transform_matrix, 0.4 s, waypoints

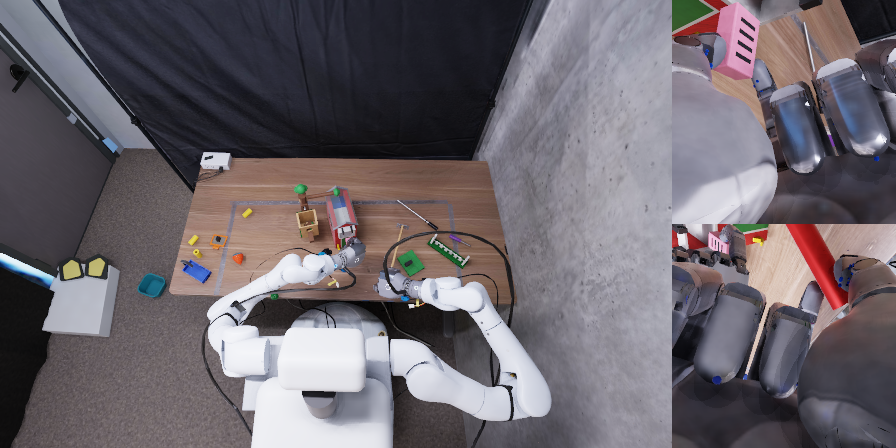R 277 -193 236, 51 -11 -85, -34 -94 -8, 13, tips -52 -151 231, -51 -173 232, -28 -145 135, -6 -146 132, 13 -153 122. L 459 -61 166, 85 16 -51, 22 -97 6, 20, tips -67 153 215, -69 184 218, -37 152 123, -16 154 122, 3 162 113. Camera -103 -32 1455, 46 2 -89, 1 -100 -2
right matrix: 0.794 -0.335 0.507 0.277 -0.325 -0.939 -0.112 -0.193 0.514 -0.075 -0.855 0.236; gripper: 0.013; thumb: -0.052 -0.151 0.231; index: -0.051 -0.173 0.232; middle: -0.028 -0.145 0.135; ring: -0.006 -0.146 0.132; little: 0.013 -0.153 0.122
left matrix: 0.483 0.221 0.847 0.459 0.165 -0.973 0.160 -0.061 0.860 0.063 -0.506 0.166; gripper: 0.020; thumb: -0.067 0.153 0.215; index: -0.069 0.184 0.218; middle: -0.037 0.152 0.123; ring: -0.016 0.154 0.122; little: 0.003 0.162 0.113

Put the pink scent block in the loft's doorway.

right matrix: 0.794 -0.336 0.506 0.277 -0.325 -0.939 -0.113 -0.193 0.513 -0.074 -0.855 0.236; gripper: 0.006; index: -0.052 -0.173 0.232
left matrix: 0.480 0.219 0.849 0.473 0.164 -0.974 0.159 -0.058 0.862 0.063 -0.503 0.167; gripper: 0.000; ring: -0.016 0.154 0.121
